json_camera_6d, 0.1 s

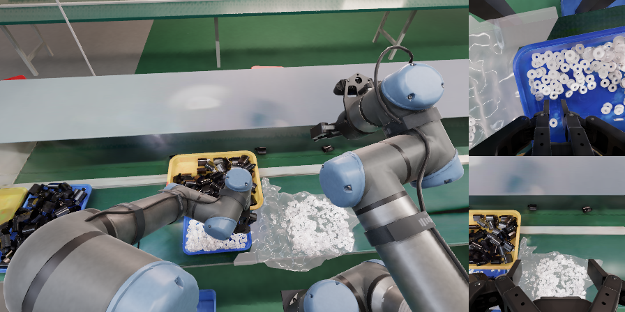R 268 -52 685, -5 18 98, 100 -7 6, 88. L 12 261 925, 0 64 77, -100 -6 5, 17. Camera 908, -1 -64 -77
{"right": {"position": [0.268, -0.052, 0.685], "rotation": [-0.077, -0.981, 0.179, 0.996, -0.067, 0.062], "gripper": 0.088}, "left": {"position": [0.012, 0.261, 0.925], "rotation": [-0.082, 0.764, -0.639, -0.997, -0.064, 0.051], "gripper": 0.017}}

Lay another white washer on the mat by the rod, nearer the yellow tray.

{"right": {"position": [0.268, -0.052, 0.685], "rotation": [-0.077, -0.981, 0.179, 0.996, -0.067, 0.062], "gripper": 0.088}, "left": {"position": [0.012, 0.262, 0.928], "rotation": [-0.082, 0.764, -0.639, -0.997, -0.064, 0.051], "gripper": 0.018}}
